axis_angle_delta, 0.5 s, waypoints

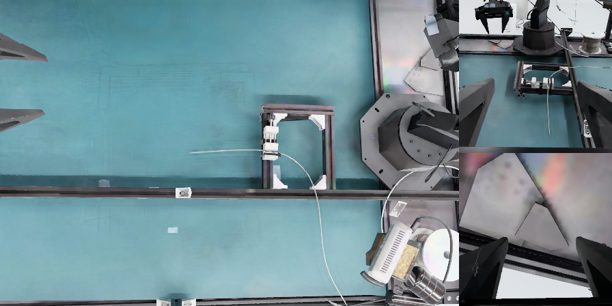R 189 -546 61, 0 -1 -100, 94 33 0, 54. L 4 184 299, 2 -100 -4, -100 -2 1, 64. Camera -162 3 810, 16 -13 -98, 0 -99 13

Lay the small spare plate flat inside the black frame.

right position: 0.1 -0.7 -0.3; rotation: 0.35 -0.01 0.94 0.9; gripper: 5.2
left position: 0.0 0.0 0.0; rotation: -1.00 -0.05 0.02 0.1
